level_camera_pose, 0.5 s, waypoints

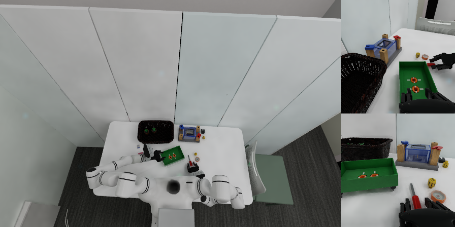R 185 1443 371, -21 50 84, 97 0 24, 35. L -42 1350 415, 72 62 30, 38 1 -93, 32. Camera 1462, 1 86 50, 100 -1 0
R546861343479550584597500524035 L490838354572562530538501407032

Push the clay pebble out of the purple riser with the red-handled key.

R546862344479550584597500525000 L490838354572562530538501407031
